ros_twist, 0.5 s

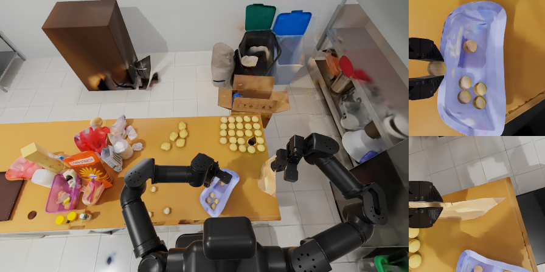R 393 -312 240, 0 0 -100, 27 96 0, 9. L 378 32 100, 0 0 -100, -83 56 0, 26. Camera 53 54 1228, 49 0 -87, -4 -100 -2

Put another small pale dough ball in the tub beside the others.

right_twist: {linear: {x: 0.000, y: 0.000, z: 0.000}, angular: {x: 0.00, y: 0.00, z: 0.00}}
right_gripper: {position: 0.000}
left_twist: {linear: {x: -0.018, y: -0.080, z: -0.001}, angular: {x: 0.00, y: 0.00, z: 0.00}}
left_gripper: {position: 0.020}
